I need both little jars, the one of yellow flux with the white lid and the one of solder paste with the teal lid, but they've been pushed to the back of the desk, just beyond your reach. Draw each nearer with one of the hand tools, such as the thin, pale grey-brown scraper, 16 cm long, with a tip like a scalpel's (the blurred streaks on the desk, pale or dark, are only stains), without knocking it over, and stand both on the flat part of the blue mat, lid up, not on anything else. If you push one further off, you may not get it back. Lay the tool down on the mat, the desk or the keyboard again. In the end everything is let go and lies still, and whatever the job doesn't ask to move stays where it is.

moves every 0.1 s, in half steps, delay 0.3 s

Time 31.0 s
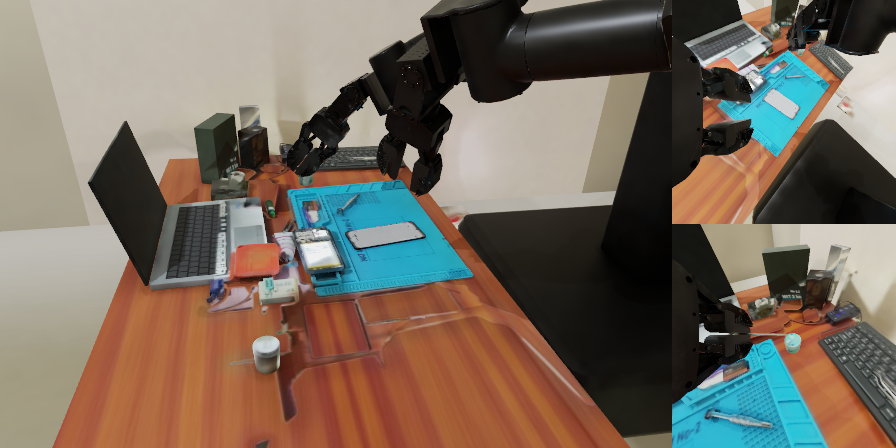C529 R476622540445580523576560473003e581523530 L528593456495590544578531446032e595509378

R521498506e520506537
R519492504503494500498
R527498498
R519500504
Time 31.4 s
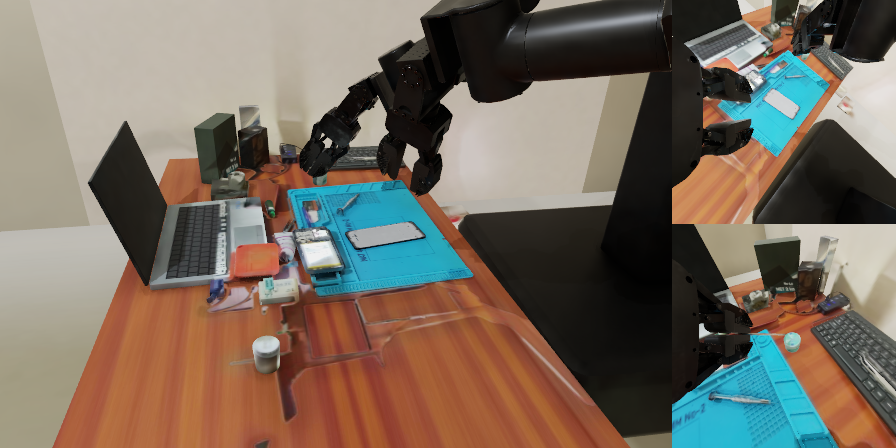C529 R483622541448582524577557471003e586525532 L528593456495590544578531446032e595509378

R513498504501498499498
R513498504e501498528
R516498504e501498534
R511496502
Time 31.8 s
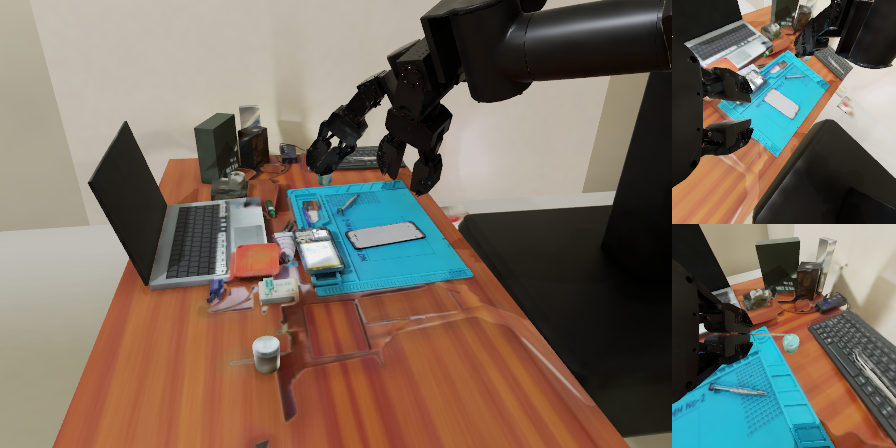C529 R487622541448582523578557473003e590525537 L528593456495590544578531446032e595509378

R510498495501498499498
R511500502
R504498504
Re498498514
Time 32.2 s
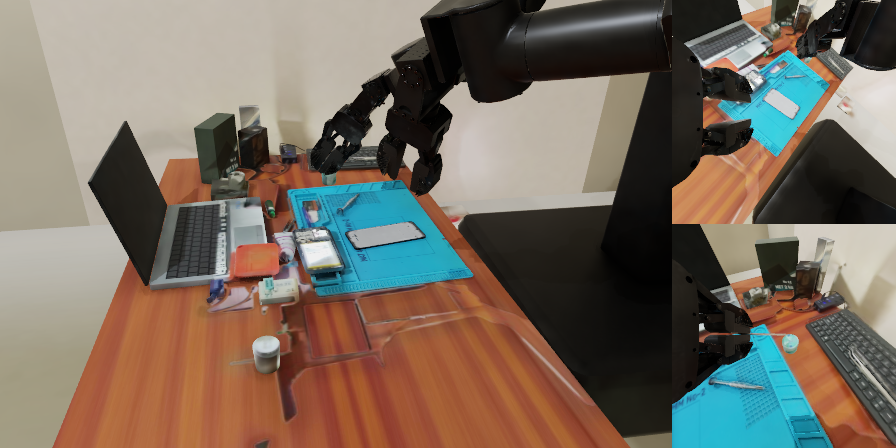C529 R490622541449583523578556473003e591525541 L528593456495590544578531446032e595509378

Re496498513
R496496502
R496496499
R496496499
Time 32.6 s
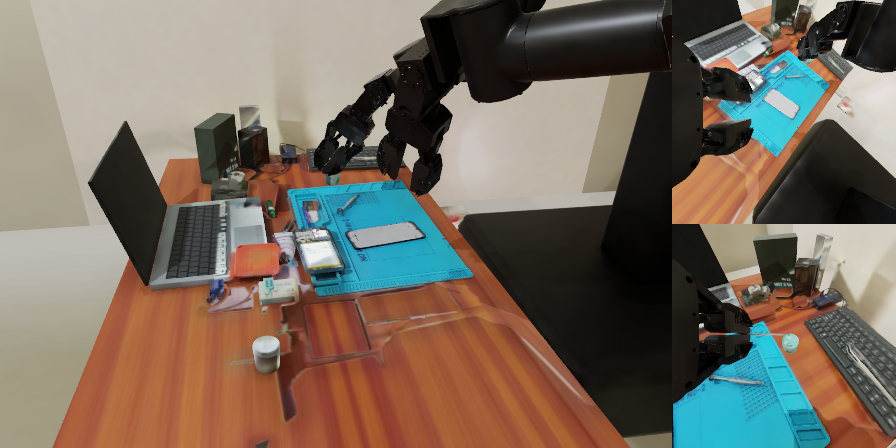C529 R491622542450583523579555473003e592525542 L528593456495590544578531446032e595509378

hold
hold
hold
hold
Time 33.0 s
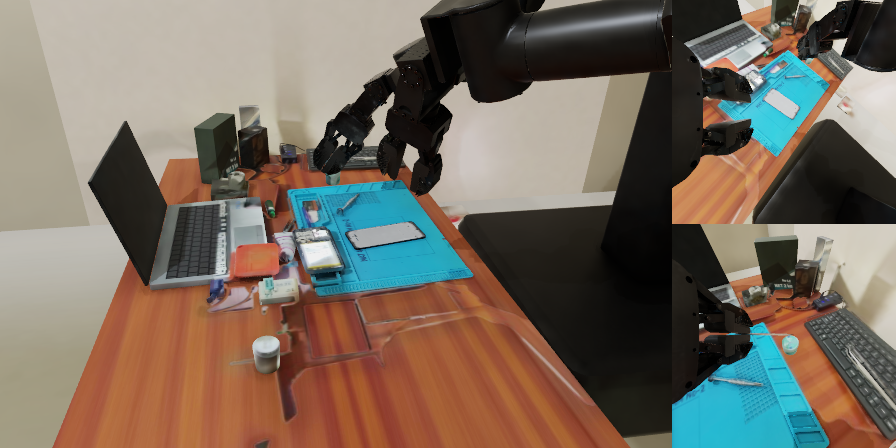C529 R491622542449583524579556474003e592525543 L528593456495590544578531446032e595509378

R490486496501494501498
R478472491506492503498
R482456481514480508498
R492450465522470512498
R517470458527460512498
R534488452532456513498e528498534
R546502453534454513498e528498532
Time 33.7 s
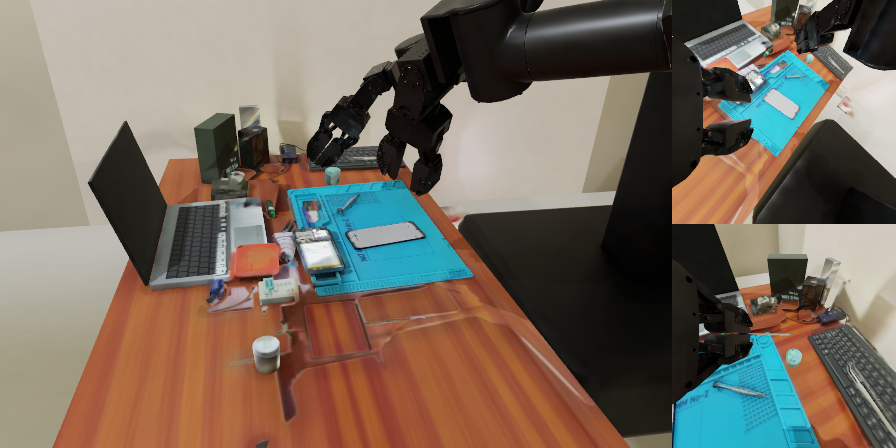C529 R487615539443578524578561486003e592525545 L528593456495590544578531446032e595509378

R548506449534454513498
R549510450532454513498
R551510457534454513498
R551510460534456513498
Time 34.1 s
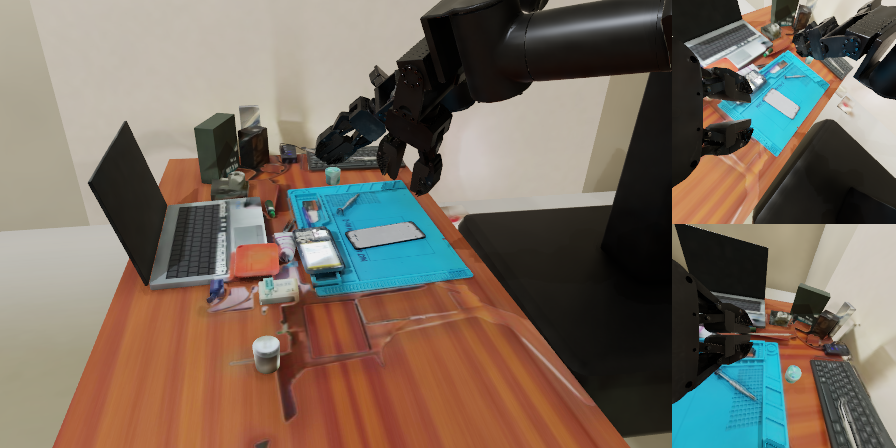C529 R492610530428566521569568525003e598525551 L528593456495590544578531446032e595509378

R549510456534456513498
R548510457534454513498
R548510460534454513498
R547510461536456514498
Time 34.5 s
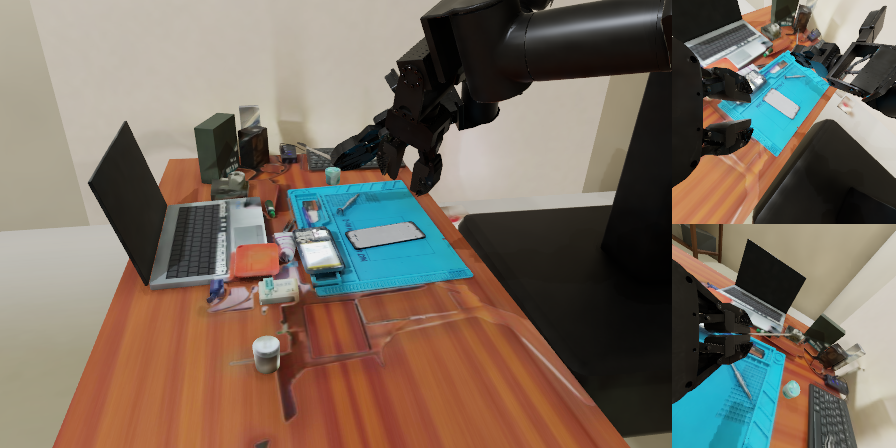C529 R500610520416553509547564560003e602524553 L528593456495590544578531446032e595509378

R547510459536456514498
R544508459533456514498
R543506463535456516498
R543506463536456514498
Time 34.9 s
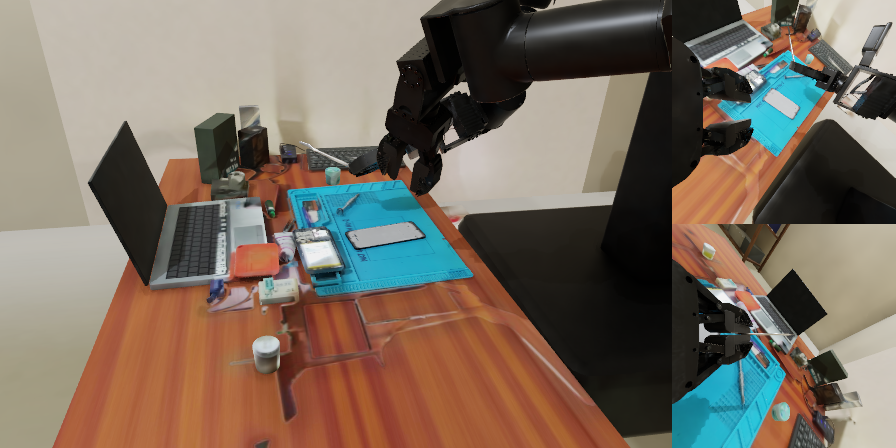C529 R509611510410543492516550585003e603524555 L528593456495590544578531446032e595509378

R541508462536456514498
R541506462535454516498e494494516
R542506460535454516498e492492520
R538508467533460514498
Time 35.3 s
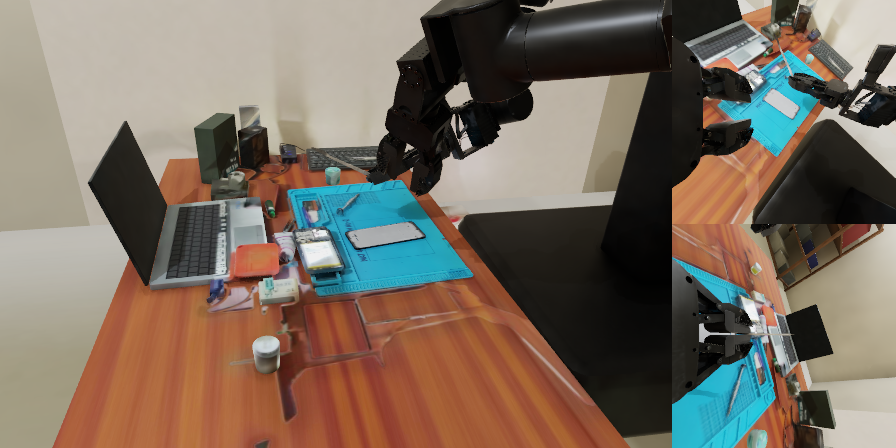C529 R518611501411536472482527595003e602523556 L528593456495590544578531446032e595509378

R538506462533458514498
R539502455533456514498
R539500458535456516498
R534498461527460515498
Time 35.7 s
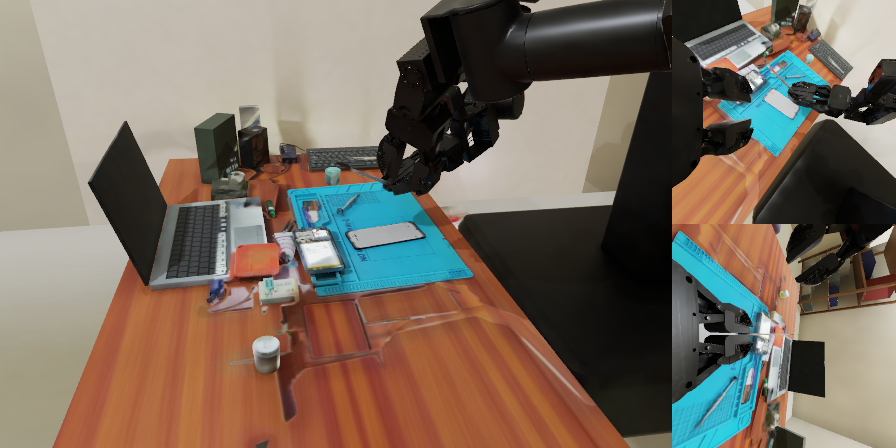C529 R526612492419536453450500586003e599522561 L528593456495590544578531446032e595509378

R531498463524464512498
R523500475519474509498
R515498481512484505498
R507500493506492503498
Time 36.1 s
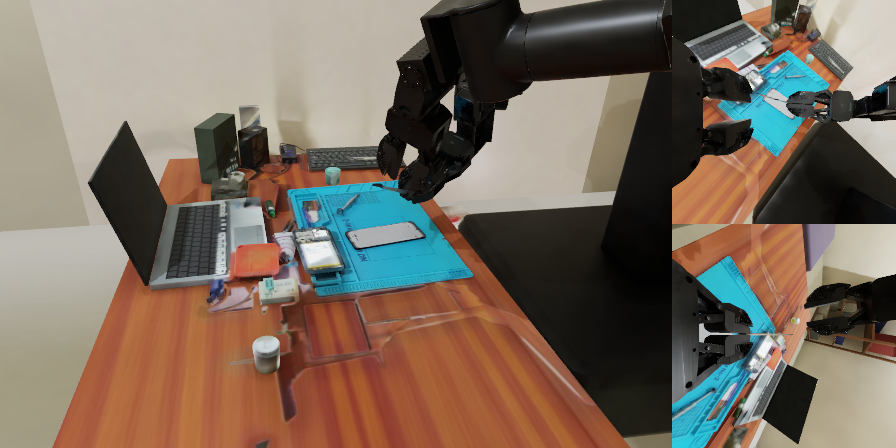C529 R533612484430539440429478567003e593518566 L528593456495590544578531446032e595509378

hold
hold
hold
hold
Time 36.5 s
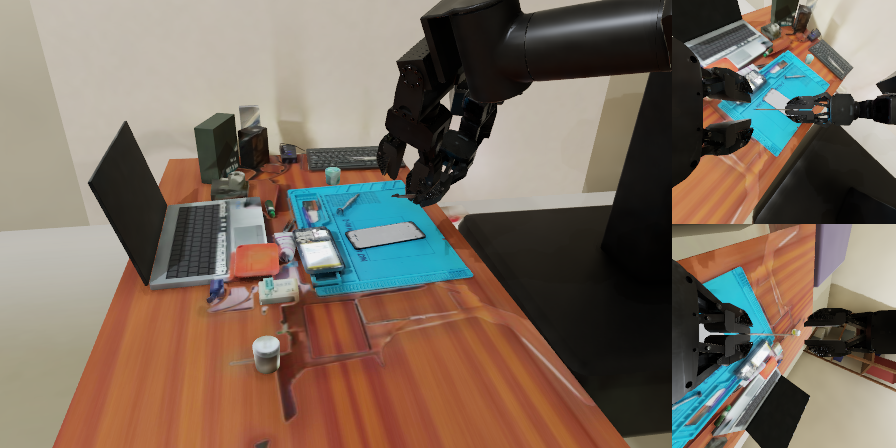C529 R537612480437543435422469555003e590516568 L528593456495590544578531446032e595509378

L499514510501502499500
L499530521
L500538530503502497500
L500540530504502496500
L497534521
L499528516
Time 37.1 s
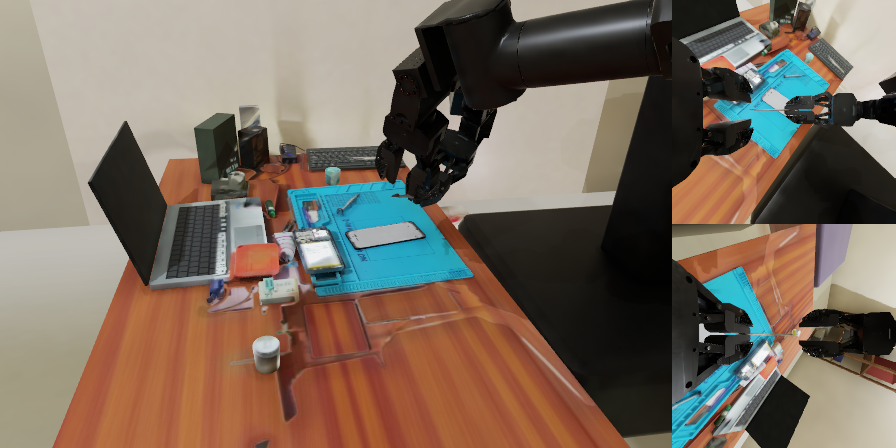C529 R537612480437543435422469554003e590516568 L528597459496589545578531445032e594510381

L500514508500500500468
L500504503500500500468
L500500500501500501476
L500500500501500501494
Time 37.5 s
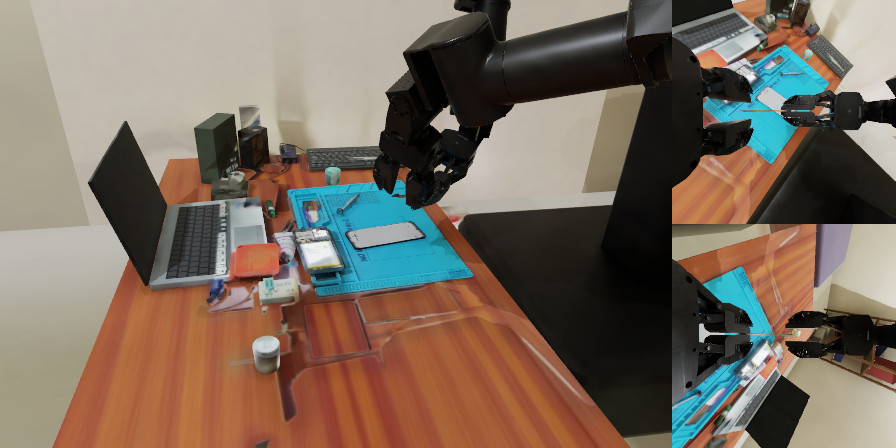C529 R537612480437543435422469554003e590516568 L527603463498589546578530445028e591512386

hold
hold
hold
hold
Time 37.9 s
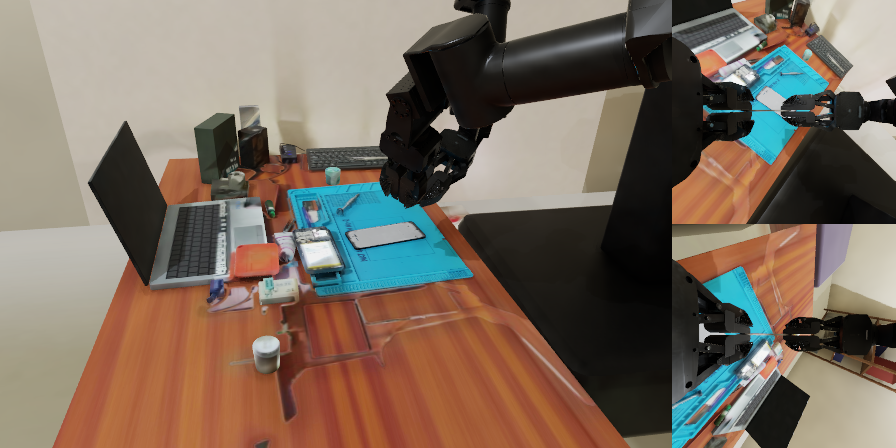C529 R537612480437543435422468554003e590516568 L527603463498588547578531446004e591512386

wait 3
R501500499500500500528
R501500499500500500528
R500500500500500500523
R500500500500500500509
hold
hold
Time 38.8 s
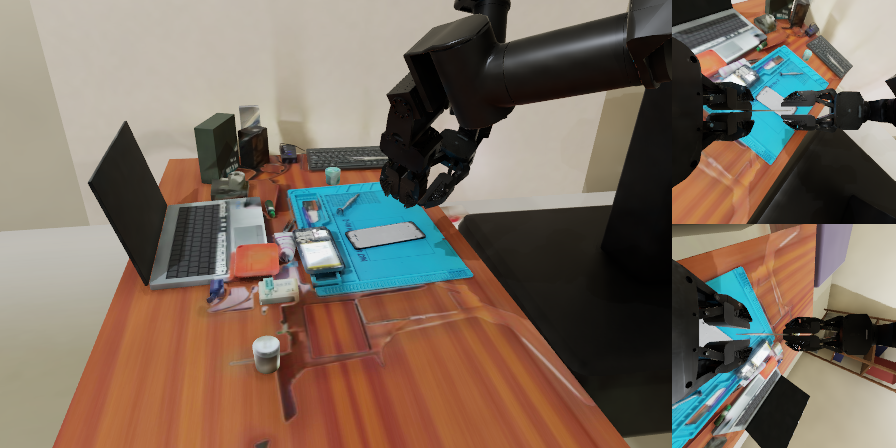C529 R537612480437543435422468554024e590516568 L528604463498588547578531446004e592512386

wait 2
R509494517 L489502482497494503497
R520486535 L480502465495486506497
R529480565500504497540 L464504433492474509497
R533472585500508494540 L456504415489466512497
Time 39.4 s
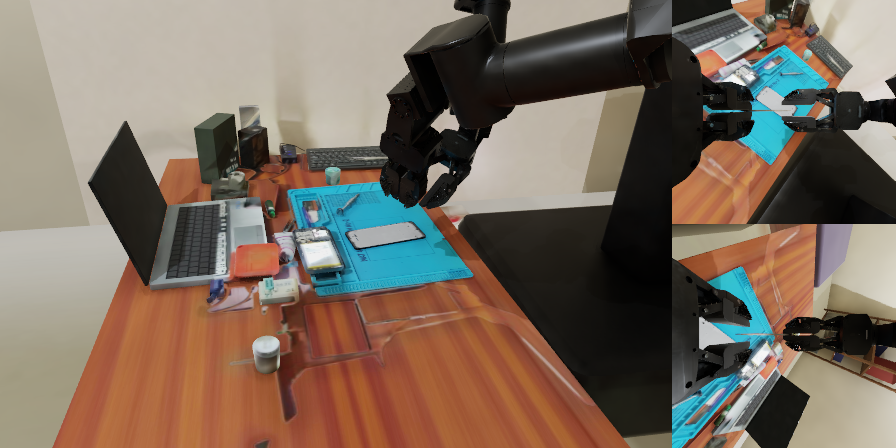C529 R537612481437542435422468554029e590515570 L527603463497588547578531446004e592512386

R503486590498524487532 L445504394486458515497
R472500583495538479514 L444504390486456515497
R452502573494542478500 L442504383485454516497
R449504575496540477500 L441502385485454516497
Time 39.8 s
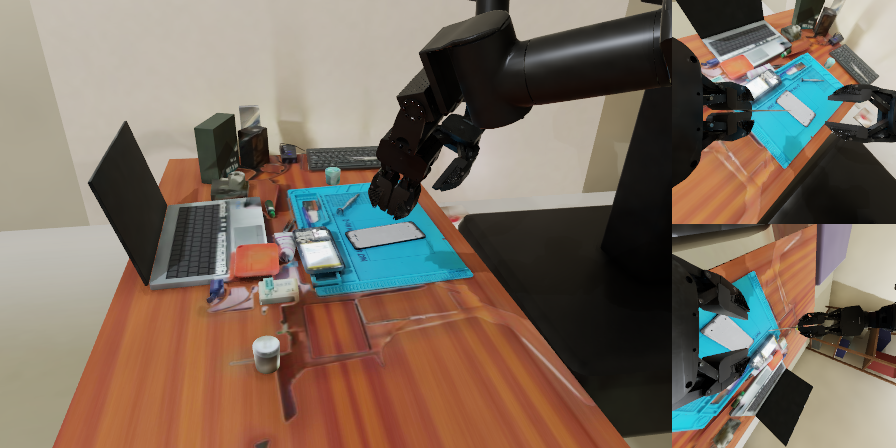C529 R541609496435545439425471559060e592510579 L520604449482590540584535459004e597512381

R449504573498540479500e512484519 L444504387488454516497
R449504573496540480500e512486517 L443504385486454517497
R449504573495542479500 L445506383485454516497
R446506576495542479500 L445504386486454515497
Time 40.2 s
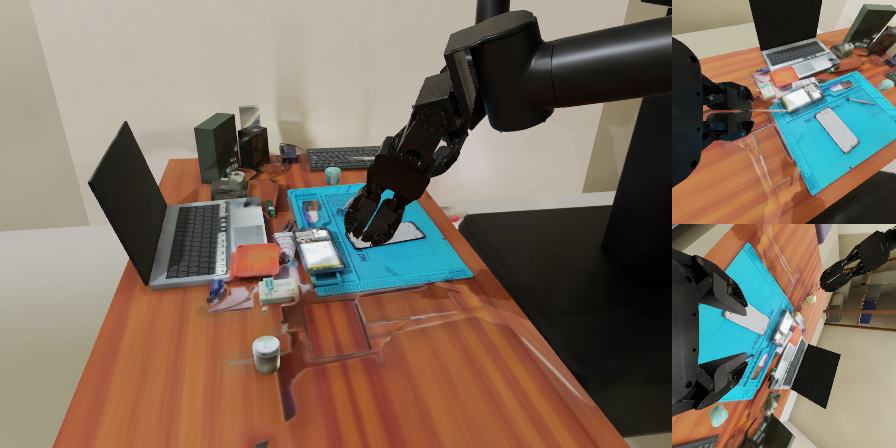C529 R533610512428555458442484580069e594506584 L507604427461589522589543482004e602512379

R445502574496542480500 L443502385488452516497
R442502574496540480500 L445502383488452516497
R442500571496540480500 L454514391488458513497
R442500574496540480500 L461524398488462513497
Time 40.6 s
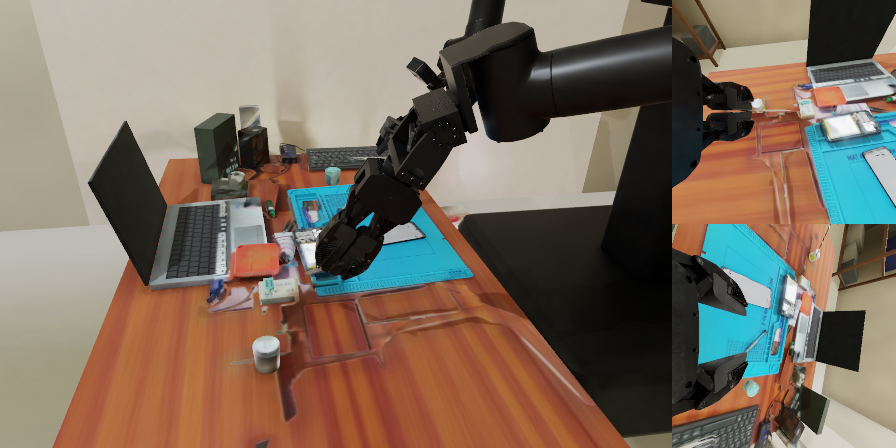C529 R524613528429567479467495594069e594503587 L495604404447585499584553506004e602514382

R440500573496540480500 L479530426492472509497
R438504579499542480500 L492530449496482504497
R441520576499538483500e481516479 L498518473499490501497
R444536569497532486500e479526467 L498506493
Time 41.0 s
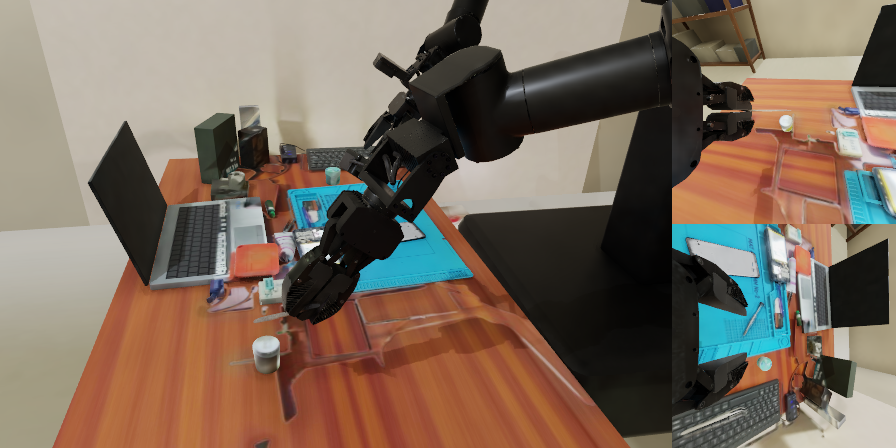C529 R516615541436577495493500600069e591501588 L486607386441578479575562521004e597517390

R462538558498524490500 L497500503
R469530548500514494500
R484516520500506497500
R490504510
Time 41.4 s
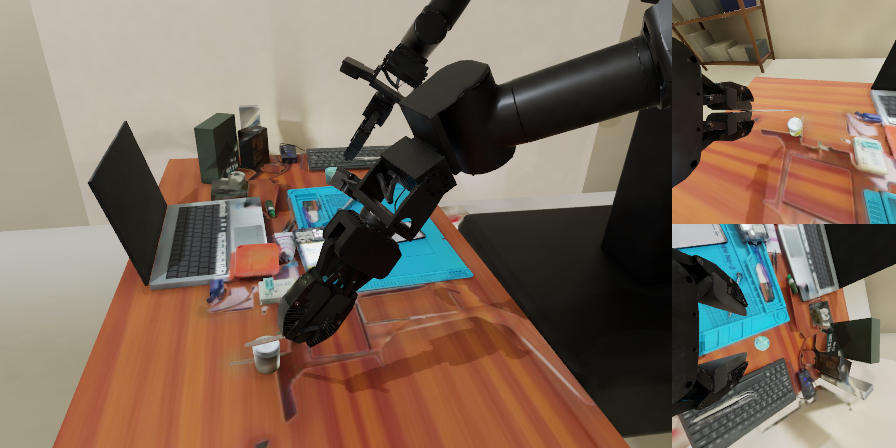C529 R505621557449586510521501598069e586503584 L485611379441576473572564526004e594517393

R494498500
hold
hold
hold
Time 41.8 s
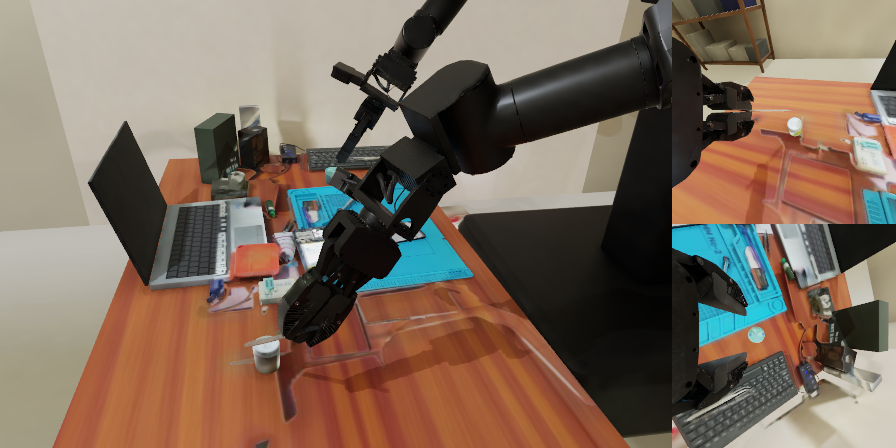C529 R502624561452587512525500597069e584505581 L485611379442576473572564526004e594517393

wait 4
L497518500
L496538502
L496552504
L496556504
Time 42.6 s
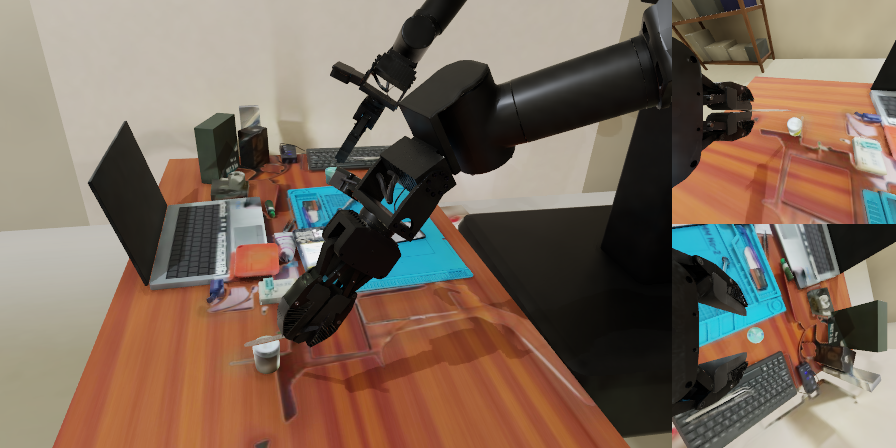C529 R502624561451587512525500597069e584505581 L485611379441576473572564526004e593517394

L503538511
L508518518501498499497
L506506522501508499497
L509506519501516499497
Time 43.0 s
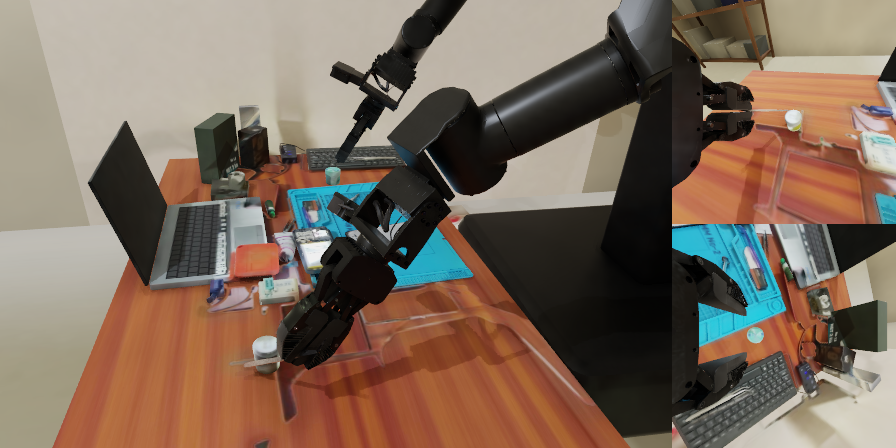C529 R502624561451587512525500597069e584505581 L484620379441576473572565526004e587516401

L509506519500524497497
L508506527500530497497
L508504529501534499497
L512506528503534497497
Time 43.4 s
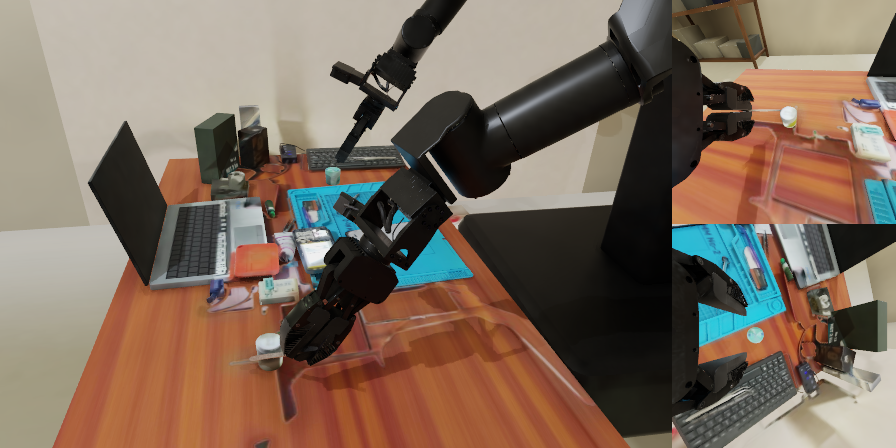C529 R502624561451587512525500597069e584505581 L485622383440577476573564524004e588517401

L515506528501532496497
L515506528501532496497
L515502528503534494497
L518502522501532493497
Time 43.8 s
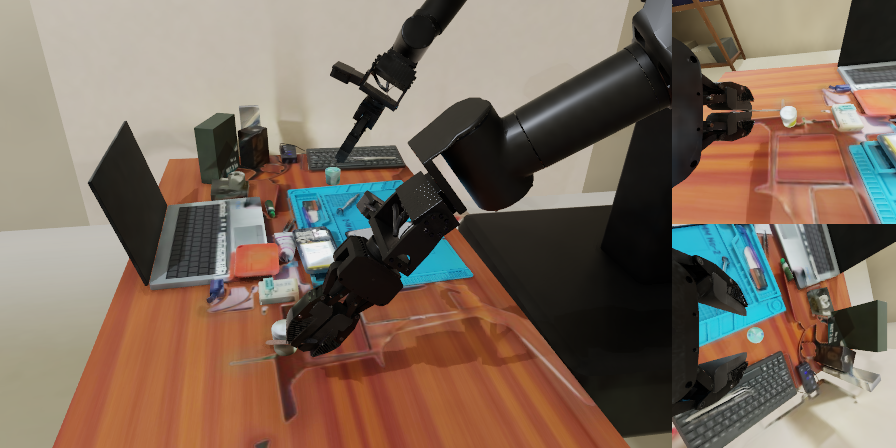C529 R502624561451587512525500597069e584505581 L486623389437578493577563506004e591516394

L519500518500532492497
L522502520500532492497
L525502515501526493497
L527502512501520493497
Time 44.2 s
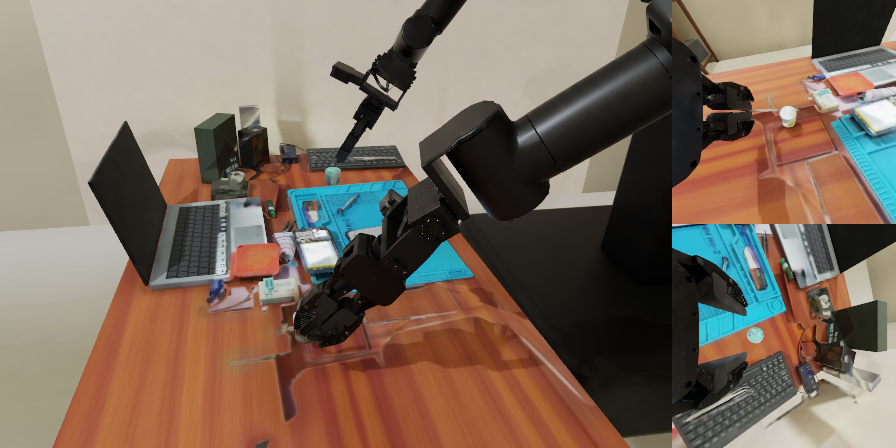C529 R502624561451587512525500597069e584505581 L489623395441580509579560489004e591513389

L531502507500510494497
L531502507498502496497
L531506505
L523504499
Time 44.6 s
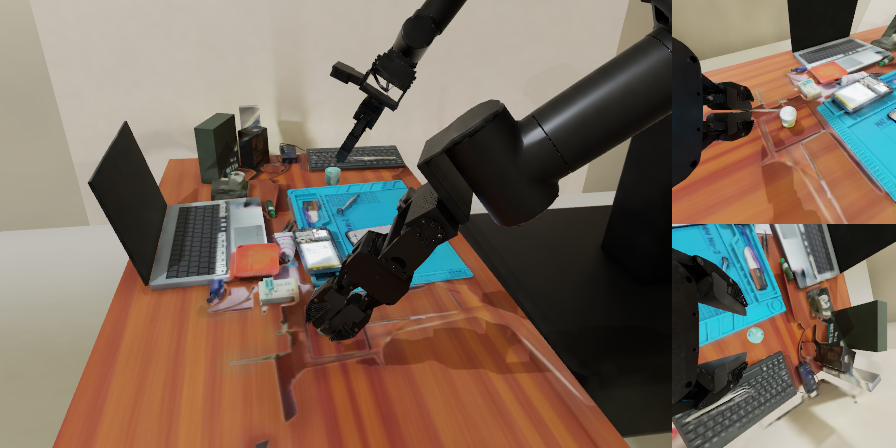C529 R502624561451587512525500597069e584505581 L494623399446582519579557477004e590511386

L518502495500496497497
L517502497
L517504497
L518504495
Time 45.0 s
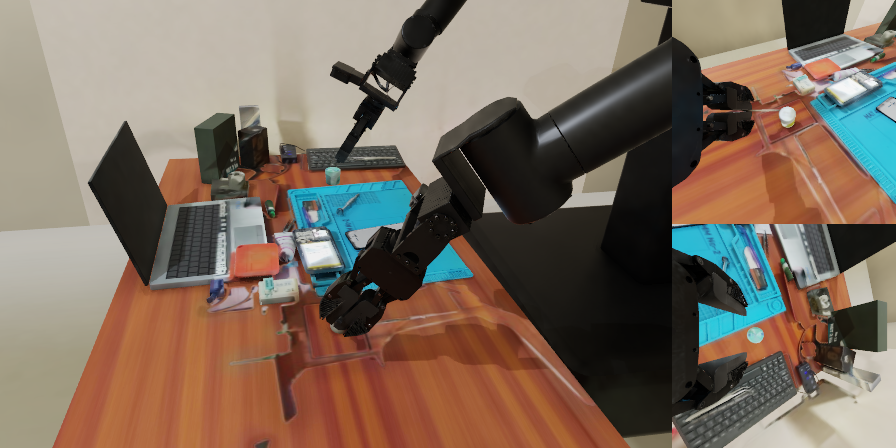C529 R502624561451587512525500597069e584505581 L498623401448583519580556477004e595512383

L518504495498498496497
L515504495
L507502496
L504502493
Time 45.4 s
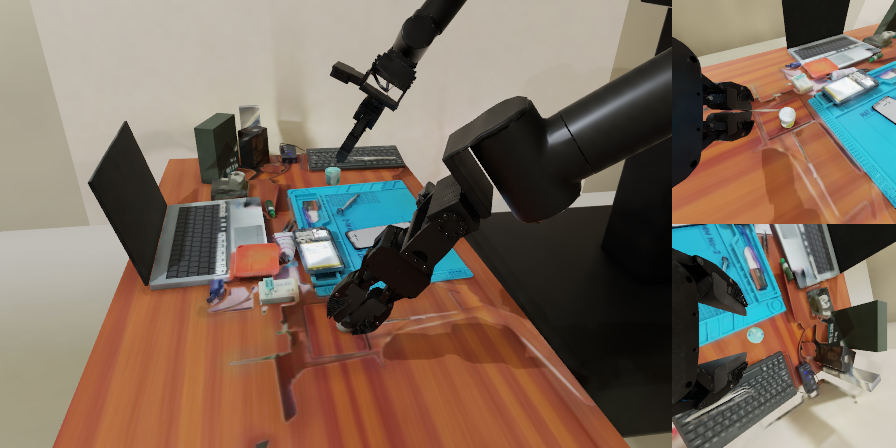C529 R502624561451587512525500597069e584505581 L501623401448583519580555478004e598512381

L503502491
L503502491
L501502496
hold
